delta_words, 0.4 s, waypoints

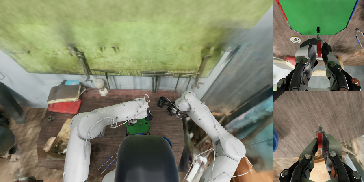R 260 1061 424, -22 97 11, 44 0 90, 8. L -19 1049 340, -22 97 -1, 10 2 -99, 8. Camera 1211, 2 87 49, 100 -2 0

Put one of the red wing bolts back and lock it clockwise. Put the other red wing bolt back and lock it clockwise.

R left 1 down 1 near 1 tipaway 0 close 8 L left 1 down 10 away 2 tipaway 0 close 8
